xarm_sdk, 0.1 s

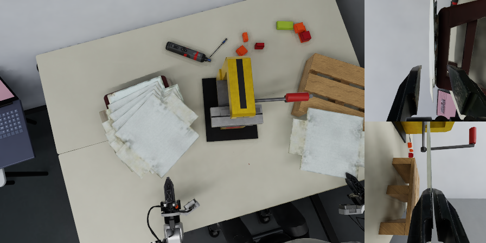R 193 -254 148, 95 31 -3, 3 1 100, 2. L 330 309 159, 99 -16 0, 0 -1 -100, 34. Camera 350 260 1261, 14 -4 -99, -26 -97 0
right.set_servo_cartesian([192.9, -253.9, 147.5, 91.8, 0.0, 108.0])
right.set_gripper_position(22)
left.set_servo_cartesian([330.3, 309.2, 159.4, -89.8, -0.4, -99.0])
left.set_gripper_position(351)

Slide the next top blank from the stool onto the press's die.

right.set_servo_cartesian([214.1, -289.1, 146.6, 89.4, 0.3, 105.1])
right.set_gripper_position(0)
left.set_servo_cartesian([330.3, 309.4, 159.3, -89.9, -0.4, -99.0])
left.set_gripper_position(356)
